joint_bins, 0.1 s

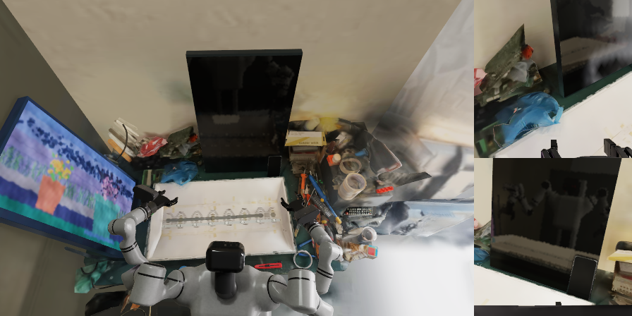R joints -8 115 -64 -111 -111 -64 125, 419 -268 208, 84 36 -41, 43 -90 10, 66. L joints -12 -109 47 114 127 99 -149, 403 303 208, 68 -27 -68, -43 -90 -8, 66. Camera -109 -41 1371, 54 2 -84, 4 -100 0

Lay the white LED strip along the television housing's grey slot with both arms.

134 121 122 123 120 120 137 255 126 135 135 126 126 132 128 255
